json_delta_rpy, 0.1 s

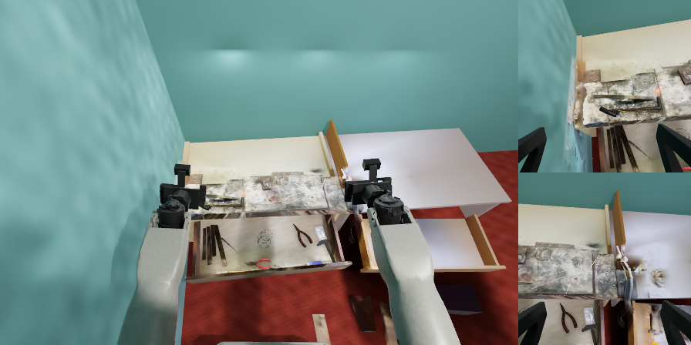R 607 -272 431, 80 -6 -59, 2 -99 13, 89. L 598 298 409, 79 9 -61, 0 -99 -14, 89. Base. Camera 158 59 1132, 57 0 -82, 0 -100 0

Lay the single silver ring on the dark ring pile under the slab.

{"base": {"forward": 5.0, "left": 0.6, "turn_left": 0.0}}
